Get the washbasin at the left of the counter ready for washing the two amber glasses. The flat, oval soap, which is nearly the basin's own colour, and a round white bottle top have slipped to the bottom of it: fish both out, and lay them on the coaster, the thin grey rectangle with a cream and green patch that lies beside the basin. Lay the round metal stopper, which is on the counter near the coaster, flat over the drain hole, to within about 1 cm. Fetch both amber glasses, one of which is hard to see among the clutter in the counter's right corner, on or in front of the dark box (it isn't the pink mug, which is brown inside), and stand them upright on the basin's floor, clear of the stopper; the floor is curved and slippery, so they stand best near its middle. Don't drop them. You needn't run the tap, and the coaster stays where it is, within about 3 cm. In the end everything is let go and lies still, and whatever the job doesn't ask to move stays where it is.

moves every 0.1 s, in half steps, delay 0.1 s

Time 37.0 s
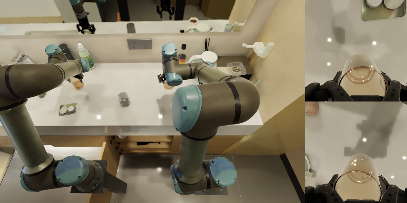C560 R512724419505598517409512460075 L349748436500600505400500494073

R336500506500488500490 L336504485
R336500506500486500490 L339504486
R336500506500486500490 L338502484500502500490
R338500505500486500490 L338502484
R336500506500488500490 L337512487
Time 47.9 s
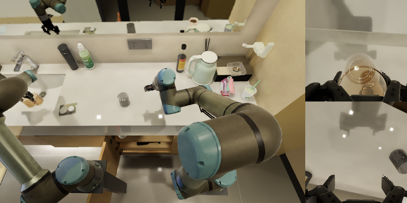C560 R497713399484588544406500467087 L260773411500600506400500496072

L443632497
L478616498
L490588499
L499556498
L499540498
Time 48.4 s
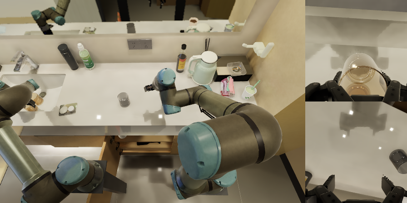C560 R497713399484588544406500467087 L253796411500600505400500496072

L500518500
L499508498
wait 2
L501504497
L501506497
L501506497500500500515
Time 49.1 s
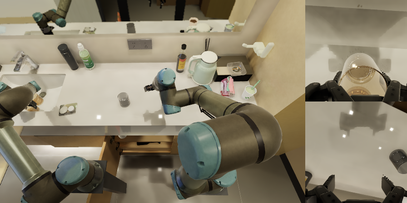C560 R497713399484588544406500467087 L253798411500600506400500496072

L500506500500500500515
L501504497500500500515
L501504497499500498511
L500488500
L498474501
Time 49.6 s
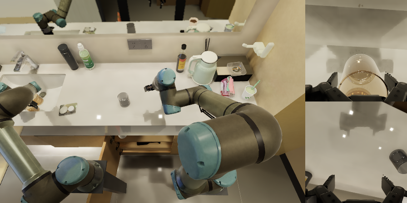C560 R497713399484588544406500467087 L253798411500600505400501496087

L500442500
L500414500
L513380499
L527366499
L557364500
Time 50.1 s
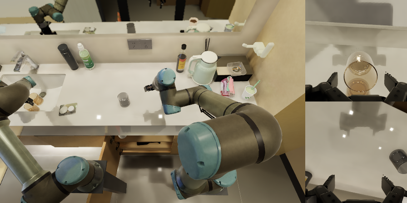C560 R497713399484588544406500467087 L255779410501600505400501496087

L576374501
L591382500
L591382500
L582394500
L572408499
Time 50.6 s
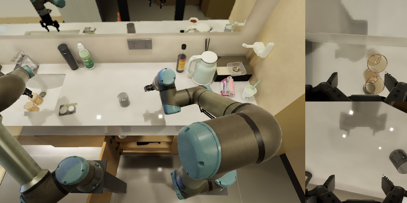C560 R497713399484588544406500467087 L273752410501600505400501496087

L550436500
L534458500
L514482501
L507492501
hold
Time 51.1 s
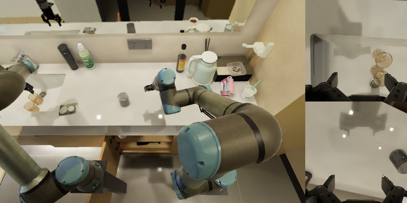C560 R497713399484588544406500467087 L280744410500600505400501496087

hold
hold
hold
hold
hold
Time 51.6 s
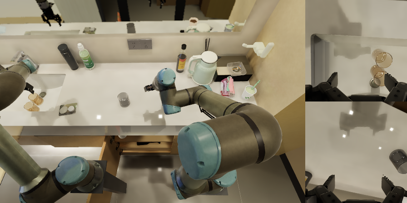C560 R497713399484588544406500467087 L280743410500600505400501496087

hold
hold
hold
hold
hold
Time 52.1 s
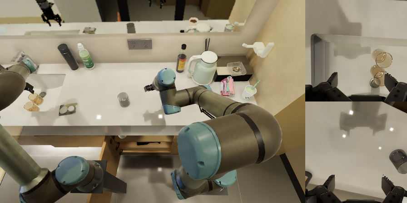C560 R497713399484588544406500467087 L280743410500600505400501496087

hold
hold
hold
hold
hold
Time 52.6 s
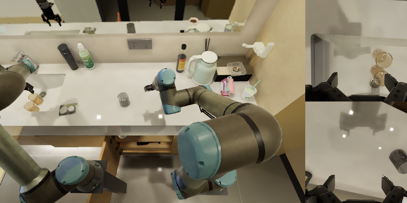C560 R497713399484588544406500467087 L280743410500600505400501496087

done
